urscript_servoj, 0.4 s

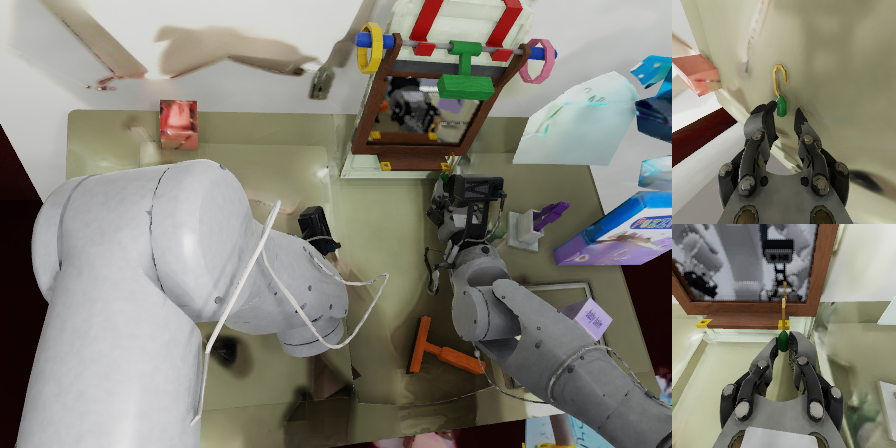R joints -66 -53 39 -79 -37 28 -15, 545 -239 59, 97 4 -24, 4 -100 0, 14. L joints -10 -95 59 -87 -7 40 -34, 437 108 23, 53 20 -82, -74 -36 -57, 22. Camera 157 193 866, 35 -26 -90, -10 -97 24
servoj([-1.1481, -0.9299, 0.6796, -1.3753, -0.6451, 0.4935, -0.2580]) # right
rq_move(226) # right
servoj([-0.1739, -1.6593, 1.0350, -1.5134, -0.1161, 0.7035, -0.5861]) # left
rq_move(209) # left

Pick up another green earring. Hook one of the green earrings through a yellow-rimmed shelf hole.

rq_move(255) # right
servoj([-0.2441, -1.5719, 0.9562, -1.4163, -0.2194, 0.3444, -0.6844]) # left
rq_move(199) # left
